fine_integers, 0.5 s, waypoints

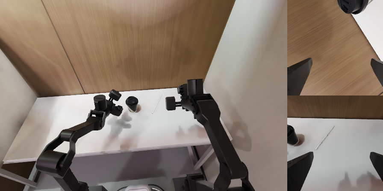R 351 -248 282, 76 1 -65, 2 -100 1, 86. L 498 117 187, 93 -26 -27, -9 55 -83, 86. Camera -100 -25 800, 70 -5 -72, -8 -100 -1
35093,-24791,28248,28540,306,13068,8600,49815,11681,18723,-7305,18042,-9080,8600

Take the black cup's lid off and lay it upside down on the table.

35094,-24791,28251,28539,307,13069,8600,49476,7859,16505,-1326,17559,-6122,8600
